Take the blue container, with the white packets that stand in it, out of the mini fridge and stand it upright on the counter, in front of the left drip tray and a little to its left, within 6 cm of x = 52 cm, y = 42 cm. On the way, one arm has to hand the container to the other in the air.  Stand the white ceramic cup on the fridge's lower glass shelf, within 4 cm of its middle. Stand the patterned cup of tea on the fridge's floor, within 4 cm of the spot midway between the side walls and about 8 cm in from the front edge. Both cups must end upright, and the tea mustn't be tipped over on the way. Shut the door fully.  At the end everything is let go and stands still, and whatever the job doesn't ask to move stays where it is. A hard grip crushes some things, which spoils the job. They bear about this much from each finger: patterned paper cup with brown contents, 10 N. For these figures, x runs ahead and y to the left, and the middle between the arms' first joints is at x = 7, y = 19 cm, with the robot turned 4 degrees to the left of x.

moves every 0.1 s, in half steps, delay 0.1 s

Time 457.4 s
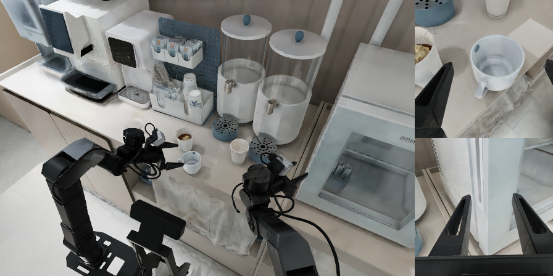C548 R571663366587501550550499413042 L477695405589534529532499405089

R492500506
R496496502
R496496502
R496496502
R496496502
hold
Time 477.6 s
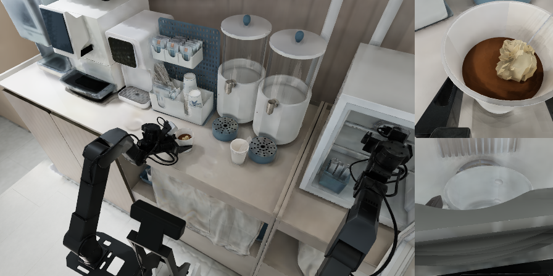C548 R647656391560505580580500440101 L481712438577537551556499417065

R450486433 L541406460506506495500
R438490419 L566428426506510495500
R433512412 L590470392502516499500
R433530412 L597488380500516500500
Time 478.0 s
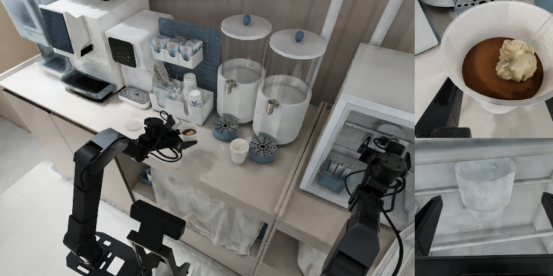C548 R638654378560503580580500440101 L489698429579535550553500415065

R428562419495496503500 L605492382502516499500
R422584427492492506500 L612488386503518496500
R416610454486484509500 L618494394503518496500
R412628478481476511500 L622500403503518496500
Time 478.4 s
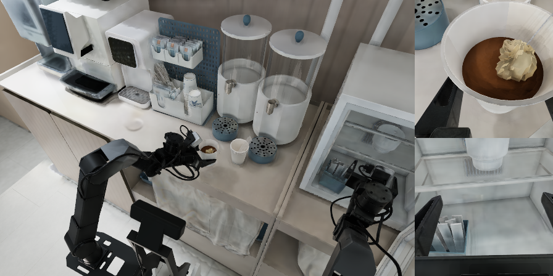C548 R624665363558506582582500442101 L508699407583537541545499410065

R420624496481474511500 L630512415503518496500
R433612504481478511500 L634524424501520497500
R453578505486484507500 L624526440501518497500
R469552504491488504500 L612520455501514497500
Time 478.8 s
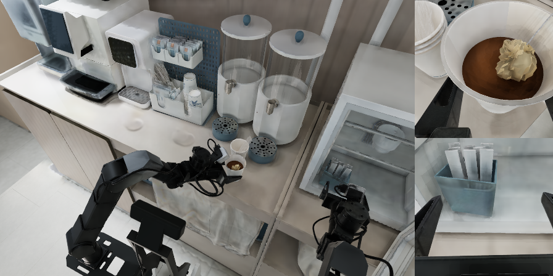C548 R610687362544520587589500455101 L532703391588536531533500406065

R486522502496494502500 L578510473500508496500
R493506503 L554496483502506495500
R497500504 L525492492
R497500504 L511488499
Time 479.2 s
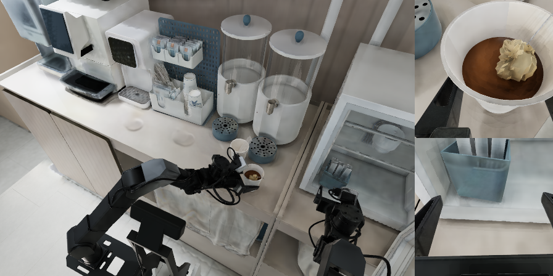C548 R608691362541523588591501458101 L546708385590536525527499404065

R496500502 L505488502
R496500502 L505488502
L503490501
L503490501
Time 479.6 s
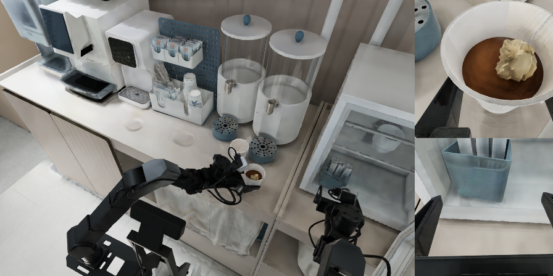C548 R608691362541523588591500458101 L546707385590536525527500404065

L503492501
L503492501
L502494499
L500496500
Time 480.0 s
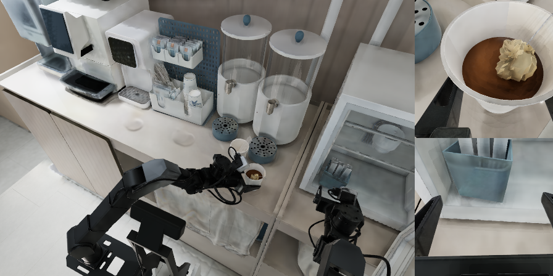C548 R608691362540523589591500458101 L547707386590535525527500404065

hold
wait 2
R504508513500494500500 L500512500
R509518527500488500500 L500526500
R523536551500480500500 L499538498
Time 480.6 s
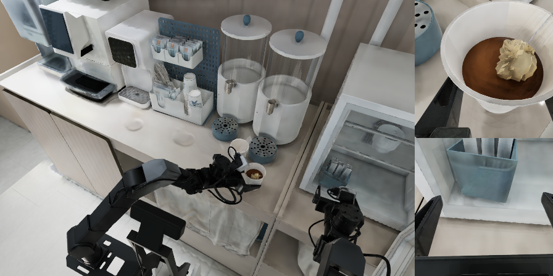C548 R607692364537523590593500462101 L547706386591534526527500404065

R532544567500474500500 L497540499
R535536568500482500500 L499538498
R531522559500494500500 L499532498
R521508548 L499518498
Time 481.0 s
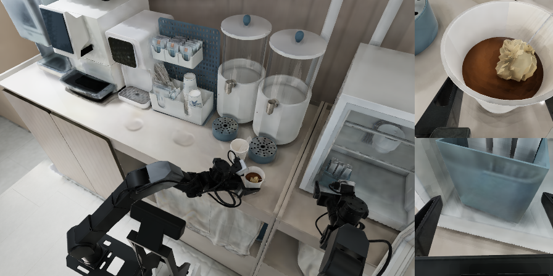C548 R611700376523524594597501476101 L547712386590534525527500404065

R514500542 L497512499
R511500519502506499500 L497512499
R514502498500510500500 L498510501
R522500481501518502500 L500510500
